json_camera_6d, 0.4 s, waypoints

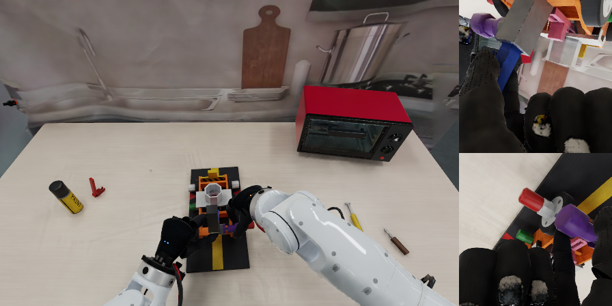R 20 192 641, -41 83 39, 8 46 -89, 32, tips -10 -132 194, -2 -178 190, -4 -127 90, 6 -125 86, 10 -127 69. L -31 182 600, 86 11 51, -9 -93 35, 10, tips -14 149 186, -14 161 176, -11 134 94, -1 132 79, 10 126 67. Camera 699, -2 -68 -73
{"right": {"position": [0.020, 0.192, 0.641], "rotation": [0.909, 0.330, 0.254, 0.082, 0.457, -0.886], "gripper": 0.032, "thumb": [-0.010, -0.132, 0.194], "index": [-0.002, -0.178, 0.190], "middle": [-0.004, -0.127, 0.090], "ring": [0.006, -0.125, 0.086], "little": [0.010, -0.127, 0.069]}, "left": {"position": [-0.031, 0.182, 0.600], "rotation": [-0.511, 0.343, 0.788, -0.085, -0.933, 0.350], "gripper": 0.010, "thumb": [-0.014, 0.149, 0.186], "index": [-0.014, 0.161, 0.176], "middle": [-0.011, 0.134, 0.094], "ring": [-0.001, 0.132, 0.079], "little": [0.010, 0.126, 0.067]}}

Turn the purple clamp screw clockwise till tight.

{"right": {"position": [0.023, 0.191, 0.642], "rotation": [0.902, 0.308, 0.302, 0.075, 0.579, -0.812], "gripper": 0.035, "thumb": [-0.010, -0.132, 0.194], "index": [-0.002, -0.178, 0.190], "middle": [-0.004, -0.127, 0.090], "ring": [0.006, -0.125, 0.086], "little": [0.010, -0.127, 0.069]}, "left": {"position": [-0.032, 0.182, 0.600], "rotation": [-0.511, 0.343, 0.788, -0.084, -0.932, 0.351], "gripper": 0.000, "thumb": [-0.015, 0.150, 0.186], "index": [-0.014, 0.161, 0.176], "middle": [-0.011, 0.134, 0.094], "ring": [-0.001, 0.132, 0.079], "little": [0.010, 0.126, 0.067]}}
